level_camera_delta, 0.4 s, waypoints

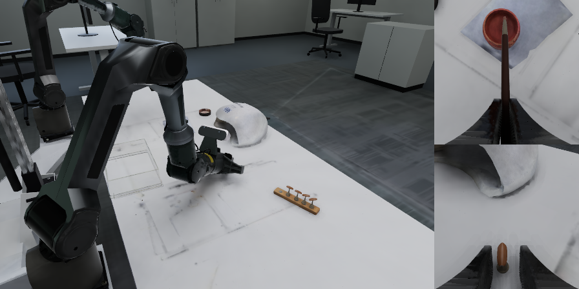R 24 444 680, 42 43 80, 88 0 -47, 22. L -233 328 995, 26 95 -15, -45 -2 -89, 6. Camera 458, 0 50 87, 100 0 0

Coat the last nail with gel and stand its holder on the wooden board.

R498506499498500502501 L502490502502499499494
